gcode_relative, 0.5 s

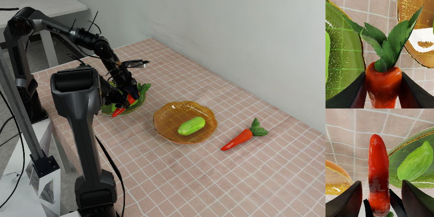R 263 19 109, 59 15 -80, -23 97 2, 47. L 320 29 109, 27 -37 -89, 7 -91 40, 35. Camera -119 -715 723, 49 62 -62, 79 -62 0

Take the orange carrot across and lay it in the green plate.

T1 G91 G1 X28.7 Y-52.6 Z16.5 A7.7 B7.8 C-27.1 S48.9
T2 G91 G1 X24.8 Y108.2 Z-21.6 A16.4 B9.9 C-4.6 S0.0
